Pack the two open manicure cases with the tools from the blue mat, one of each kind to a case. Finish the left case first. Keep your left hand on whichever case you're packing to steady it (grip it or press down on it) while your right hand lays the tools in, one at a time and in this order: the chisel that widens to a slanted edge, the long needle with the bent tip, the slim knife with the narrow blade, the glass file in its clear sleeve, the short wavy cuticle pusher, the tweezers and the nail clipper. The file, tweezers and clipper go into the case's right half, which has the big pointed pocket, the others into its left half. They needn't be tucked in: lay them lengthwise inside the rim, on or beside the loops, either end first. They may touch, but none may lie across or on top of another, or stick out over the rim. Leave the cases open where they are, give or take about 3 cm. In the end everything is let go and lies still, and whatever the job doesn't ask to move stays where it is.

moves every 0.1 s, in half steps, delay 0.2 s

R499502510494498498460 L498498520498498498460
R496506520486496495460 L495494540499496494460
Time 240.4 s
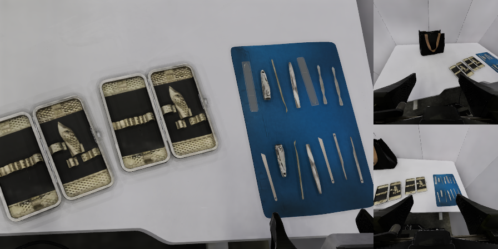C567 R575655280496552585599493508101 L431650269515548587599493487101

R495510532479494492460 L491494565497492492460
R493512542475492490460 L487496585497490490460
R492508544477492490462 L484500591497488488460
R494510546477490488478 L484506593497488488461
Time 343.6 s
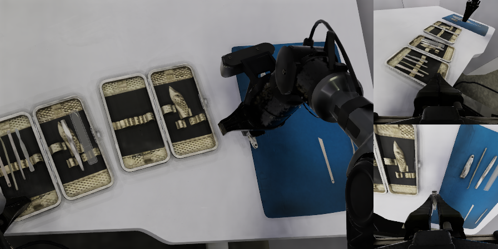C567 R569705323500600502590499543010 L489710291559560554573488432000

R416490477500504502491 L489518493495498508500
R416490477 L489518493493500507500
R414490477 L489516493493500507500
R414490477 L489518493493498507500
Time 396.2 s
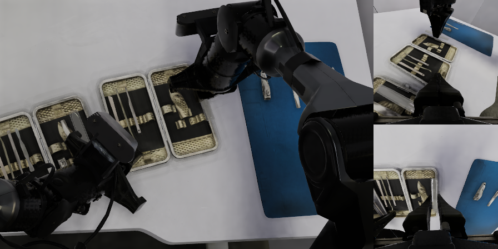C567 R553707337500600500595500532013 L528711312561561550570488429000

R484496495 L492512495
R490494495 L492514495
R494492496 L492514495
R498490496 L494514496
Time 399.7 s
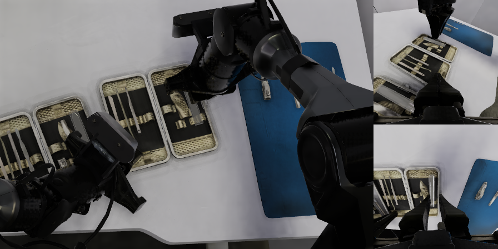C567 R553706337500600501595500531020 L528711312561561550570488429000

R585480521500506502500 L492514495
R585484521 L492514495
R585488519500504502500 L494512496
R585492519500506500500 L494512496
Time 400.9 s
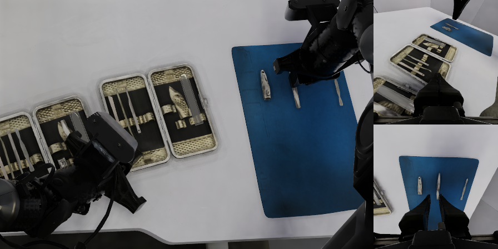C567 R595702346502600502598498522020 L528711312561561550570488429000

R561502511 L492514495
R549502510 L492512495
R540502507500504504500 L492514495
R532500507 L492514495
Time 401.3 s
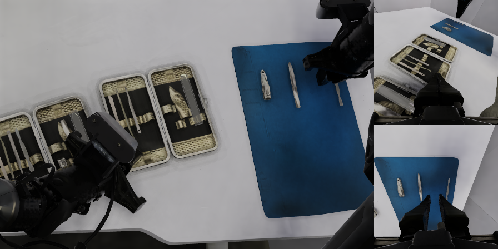C567 R607703349502600501598498519020 L528711312561561550570488429000

R526498506 L492514495
R522498506 L492512497
R518500505 L492512497
R516502503 L492512495
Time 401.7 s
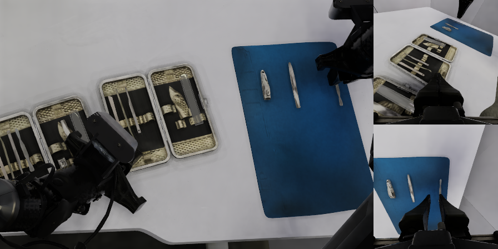C567 R613705350502600501598498517020 L528711312561561550570488429000

R514504503 L494514496
R514504503500502502500 L494512496
R510500503 L492512495
R506496502 L492514495
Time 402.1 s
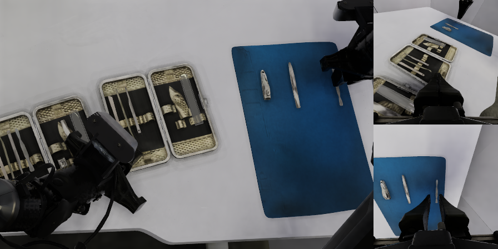C567 R615706350501600501598499517020 L528711312561561550570488429000

R504492502 L492514495
R504492502 L494512496
R504492502 L492512495
R502494502 L492514495
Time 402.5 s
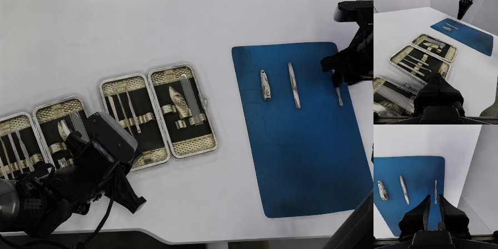C567 R615707350501600500599499517020 L528711312561561550570488429000

L492514495
L492512495
L494512496
L492514495
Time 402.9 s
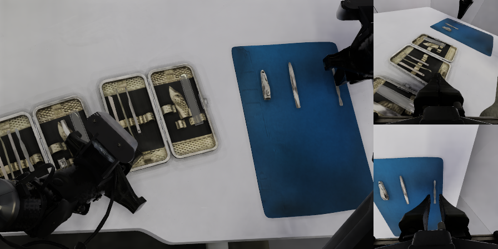C567 R616706351501600501599499516020 L528711312561561550570488429000

L492514495
L492512495
L492512495
R502514500 L492514495
R502530502 L492514495
R502540502 L494512496
R500546502 L492512495
R500534500 L492514495
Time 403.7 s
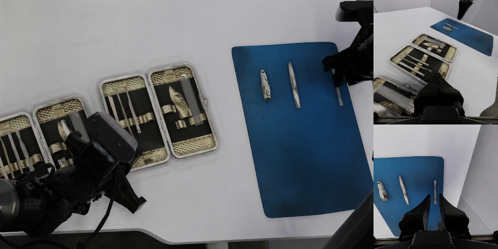C567 R616708351500600500599500516020 L528711312561561550570488429000

R500520498 L492514495
R500510498 L492512495
R500508498 L492512497
R498508498 L492514495
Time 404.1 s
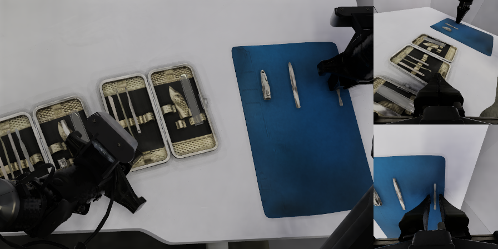C567 R616712351500600500599500516020 L528711312561561550570488429000

R498506498 L492514495
R498506500 L494514496
R500504500 L492514495
R500504500500502500480 L492512495
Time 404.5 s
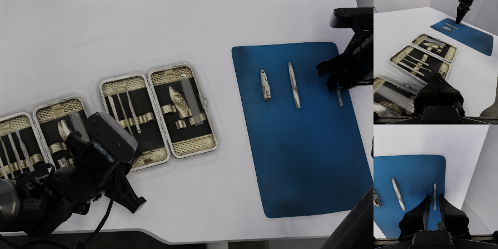C567 R616712351500600500599500516020 L528711312561561550570488429000

R500504500500502500480 L492512495
R500504500500502500492 L492514495
L494514496
R500490498 L494512496
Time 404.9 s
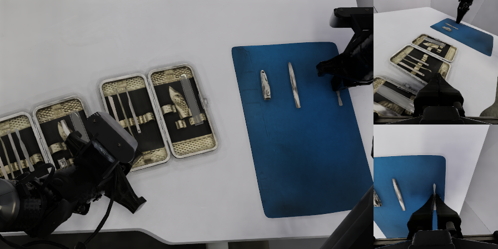C567 R616712351500600501599500516004 L528711312561561550570488429000

R500476498 L492512495
R492462497 L492514495
R484448495 L492514497
R459444491500498500496 L492512495
R435448485 L494512496
R419456481498494500496 L494514496
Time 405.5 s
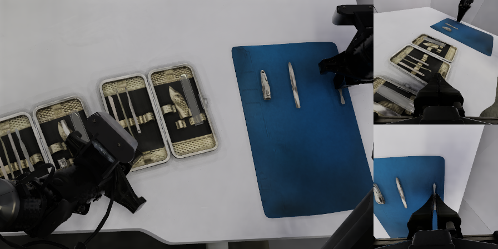C567 R615709350500600501599499515004 L528711312561561550570488429000

R413468481 L492512495
R411478481500494500496 L492512495
R413486481 L492514495
R415488483502494500496 L492514495
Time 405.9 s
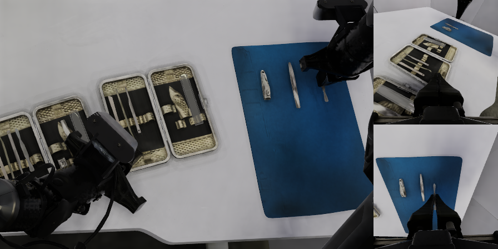C567 R603704348500600500598500518004 L528711312561561550570488429000

R415486487 L492512495
R417486487502494498496 L492512495
R413486487 L492514495
R413486487502494498496 L494514496
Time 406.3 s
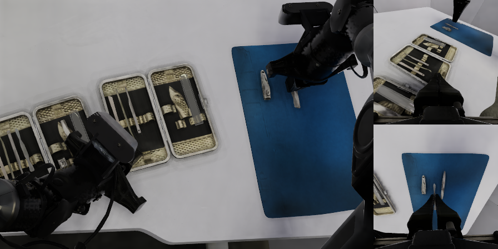C567 R589704344499600499598501521004 L528711312561561550570488429000

R415488487504494498496 L494512496
R417488485504494500496 L492512495
R415488485 L492514495
R417486485502496500496 L492512495
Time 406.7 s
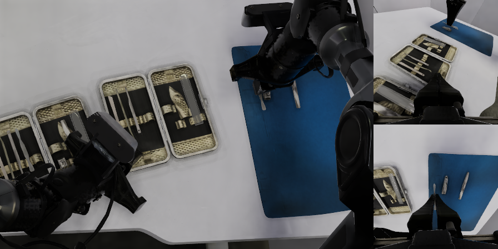C567 R575704341499600499597501523004 L528711312561561550570488429000

R413486485502496500496 L492512495
R413486485502494498496 L492514495
R415488483 L492512497
R415488483504496500496 L492512495
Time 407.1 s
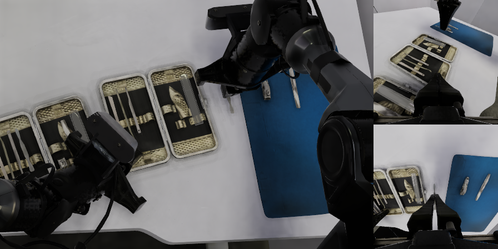C567 R561704338499600499597501526004 L528711312561561550570488429000

R415490483502496500496 L492512495
R415490483502494500496 L494514496
R421494485 L492514495
R433496490 L492512495
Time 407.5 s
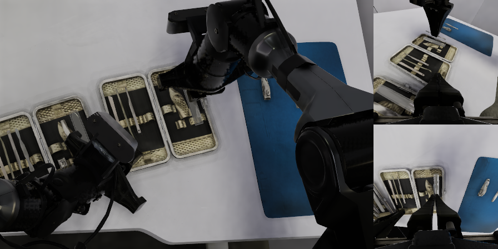C567 R547704335499600500596501528004 L528711312561561550570488429000

R444498493502498500496 L492512495
R456496496 L492514495
R462496499502496500496 L492514495
R468494501 L492512495
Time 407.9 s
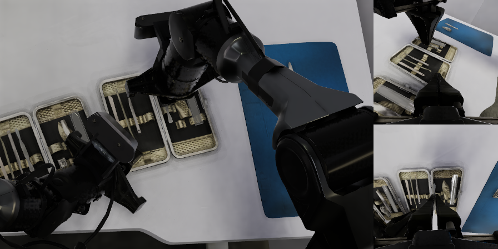C567 R537705332499600500595501530004 L528711312561561550570488429000

R472494504 L492512495
R476496504 L492514495
R480498502 L492514495
R480500502 L492512495
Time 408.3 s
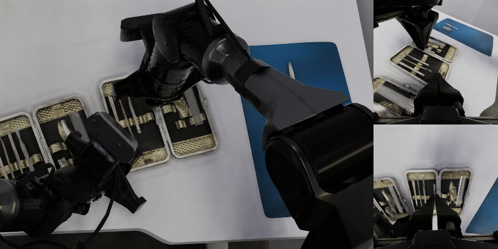C567 R532706331499600500595501531004 L528711312561561550570488429000

R480500504 L492512495
R484498505 L492514495
R489494507 L492514495
R491490507 L492512497
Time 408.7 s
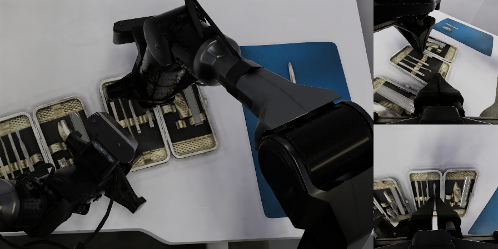C567 R530707331499600499595501531004 L528711312561561550570488429000

R493490507 L492512495
R493490507 L492514495
R493490507 L494512496
R496492506 L492512495
R498494502 L492514495
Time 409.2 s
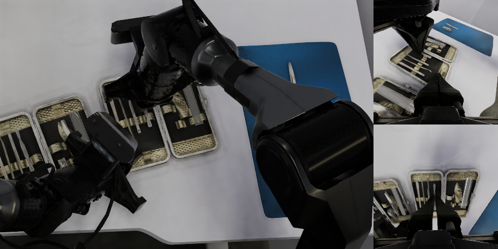C567 R529707331499600500595501531004 L528711312561561550570488429000

R500496500 L492514495
L492512495
L492512495
L492514495
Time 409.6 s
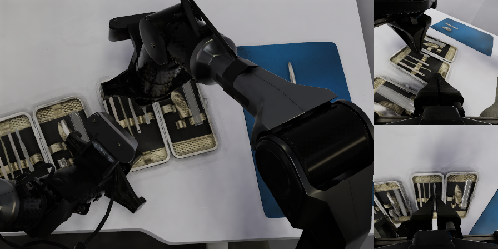C567 R529707332499600501595501531004 L528711312561561550570488429000

L492514495
R500510498 L492512495
R500522498500498498496 L494512496
R498524498 L492514495
R500526496 L492514495
R500520496 L492512495
R502514494 L492512495
R502512494 L492514495
R502510494 L492512495
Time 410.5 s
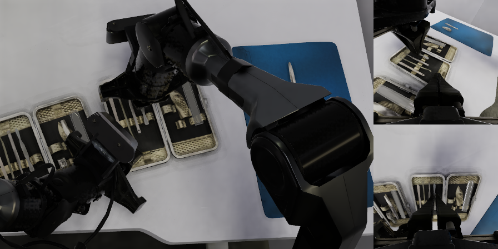C567 R528709332500600501595500532004 L528711312561561550570488429000

R502510494498500500514 L492512495
R502512496498500500507 L492514495
R502510496 L492514495
R502506498 L492512495
R500494498 L492512495
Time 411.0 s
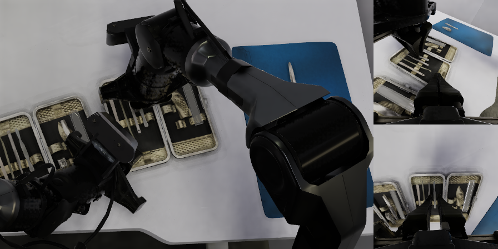C567 R529709332500600501595500532012 L528711312561561550570488429000

R500482500 L492514495
R506472501 L492514495
R512460503 L492512495
R533452511500502502508 L492512495
R555450519502504502508 L492514495
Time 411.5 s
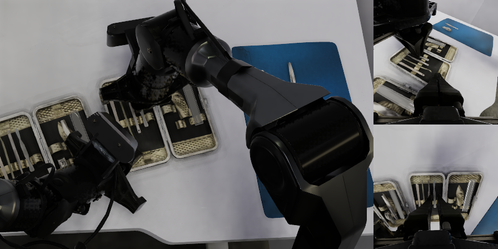C567 R529709331500600501595500532011 L528711312561561550570488429000

R574460524502506500505 L492514495
R582472523500508500500 L492512495
R585484519498506500500 L492512495
R587490517498506500500 L492514495
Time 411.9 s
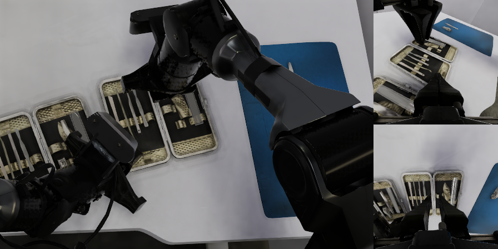C567 R537703335500600502595500530019 L528711312561561550570488429000

R587492517 L492514495
R583492517500506500500 L492512495
R583492517 L492512495
R585490519500506500500 L494512496
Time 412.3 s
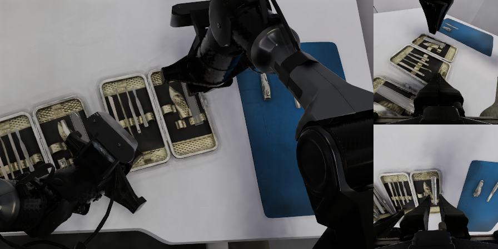C567 R551702338501600501596499527019 L528711312561561550570488429000

R583490519 L492514495
R584490523500506502500 L492514495
R584490525500506502500 L492512495
R582492523500506502500 L492512495
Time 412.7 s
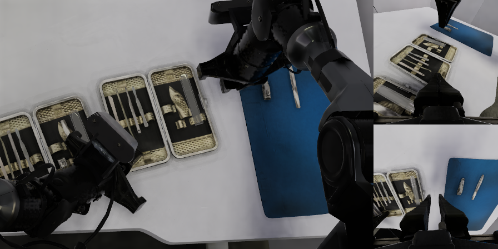C567 R565702341501600501597499523019 L528711312561561550570488429000

R581496521500506500500 L492514495
R579498521 L492514495
R573500520500506502500 L492512495
R555498515 L492512495
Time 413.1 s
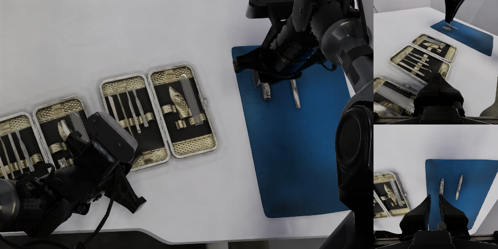C567 R579702345501600502598498520019 L528711312561561550570488429000

R545500512 L492512497
R537502511498502502500 L492512495
R535502511 L492514495
R529502508500504502500 L494514496
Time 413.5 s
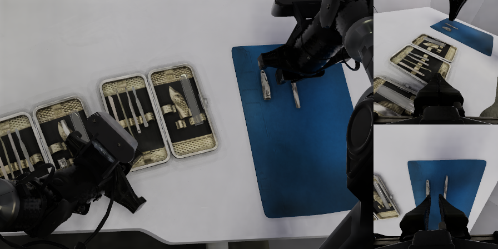C567 R588703347501600502598498518019 L528711312561561550570488429000

R526500506 L492512495
R518498505 L492512495
R515500507 L492514495
R513502509 L492514495
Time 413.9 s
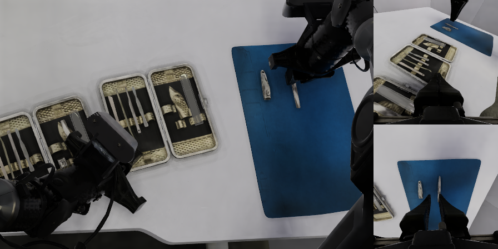C567 R593704348501600501599499517019 L528711312561561550570488429000

R515504509 L492512495
R515504509 L492512495
R511500507 L492512495
R505496508 L492514495
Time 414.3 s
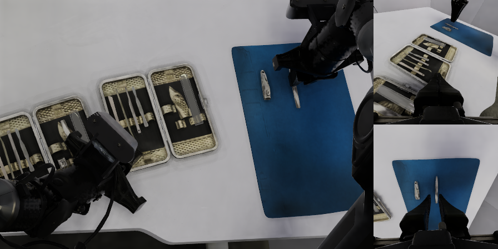C567 R595706348501600500599499517019 L528711312561561550570488429000

R503494508 L492514495
R503494508 L492512497
R503494508 L492512497
R501494508 L492514495
R501494506 L494514496
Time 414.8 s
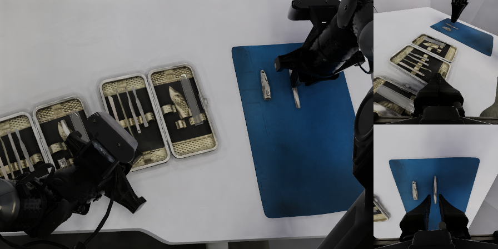C567 R596706348501600500599499517019 L528711312561561550570488429000

L494512496
L492512495
L494514496
L492514495
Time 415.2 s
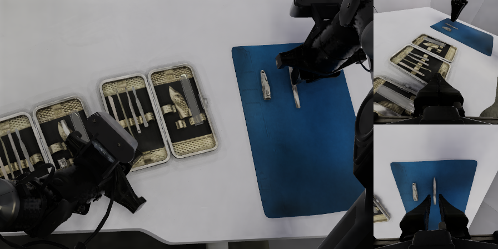C567 R596706349500600501599499516019 L528711312561561550570488429000

L492512495
L492512495
R500520500 L494514496
R498538500500502500500 L492514495
R498548498 L492512495
R498550496 L492512495
R498534496 L492514495
R498518496 L492514495
